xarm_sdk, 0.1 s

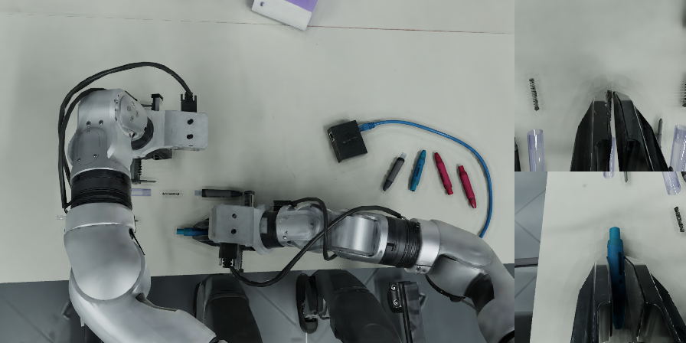R 188 200 11, -1 81 -59, 100 0 -1, 10. L 302 255 14, 0 -34 -94, -100 -4 2, 4. Camera 133 212 701, 21 -13 -97, 3 -99 14
right.set_servo_cartesian([187.8, 200.5, 10.9, -178.6, -54.1, 89.0])
right.set_gripper_position(103)
left.set_servo_cartesian([301.5, 255.2, 13.5, 178.9, -19.6, -87.1])
left.set_gripper_position(36)

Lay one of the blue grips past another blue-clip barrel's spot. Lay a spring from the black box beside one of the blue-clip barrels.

right.set_servo_cartesian([186.8, 201.7, 11.5, -178.7, -54.5, 89.3])
right.set_gripper_position(0)
left.set_servo_cartesian([301.5, 255.1, 13.5, 178.9, -19.6, -87.2])
left.set_gripper_position(195)
